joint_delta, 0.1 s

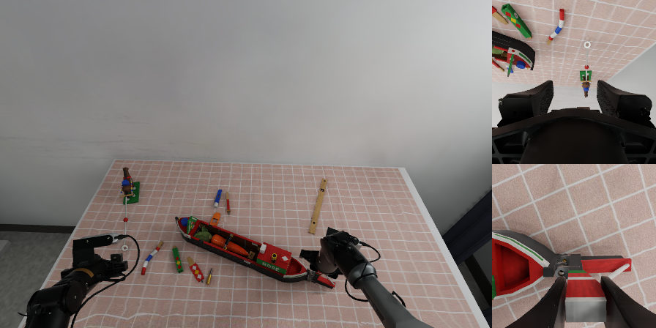R joints 14 85 -57 -9 57 40, 289 -251 117, 18 -6 -98, -36 -93 0, 24. L joints 15 51 -41 -5 41 5, 253 344 217, 67 13 -73, -18 98 0, 58. Camera -43 -37 890, 70 2 -71, 3 -100 0

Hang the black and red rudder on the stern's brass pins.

R501507500500496499476 L500500500500500500501
